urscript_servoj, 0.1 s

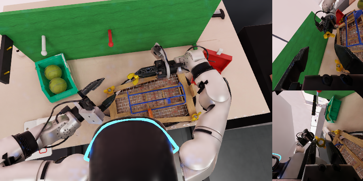R joints -74 -49 66 44 97 67 73, 292 -37 156, -7 100 -6, 21 -5 -98, 24. L joints -77 101 -105 -43 -15 -19 28, 237 65 190, 61 -79 -5, -52 -36 -77, 64. Camera 59 -4 692, 31 -4 -95, -11 -99 0
servoj([-1.2924, -0.8498, 1.1477, 0.7606, 1.6890, 1.1615, 1.2744]) # right
rq_move(181) # right
servoj([-1.3396, 1.7551, -1.8309, -0.7544, -0.2677, -0.3284, 0.4892]) # left
rq_move(56) # left

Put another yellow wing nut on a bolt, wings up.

servoj([-1.2780, -0.8250, 1.0861, 0.7127, 1.8003, 1.1694, 1.1916]) # right
rq_move(255) # right
